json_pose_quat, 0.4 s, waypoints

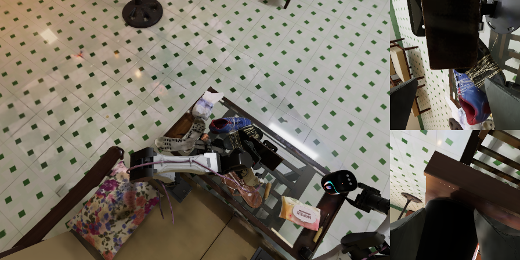R 510 -370 126, 22 38 -90, -92 -23 -33, 62. L 299 114 273, 72 -34 -60, -64 2 -77, 86. Camera -28 130 1164, 27 23 -93, 65 -76 0
{"right": {"position": [0.510, -0.370, 0.126], "rotation": [0.225, -0.784, 0.577, 0.023], "gripper": 0.062}, "left": {"position": [0.299, 0.114, 0.273], "rotation": [0.188, -0.571, 0.689, -0.405], "gripper": 0.086}}

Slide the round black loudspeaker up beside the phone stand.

{"right": {"position": [0.506, -0.363, 0.126], "rotation": [0.225, -0.785, 0.577, 0.022]}, "left": {"position": [0.296, 0.126, 0.278], "rotation": [0.179, -0.599, 0.666, -0.406], "gripper": 0.087}}
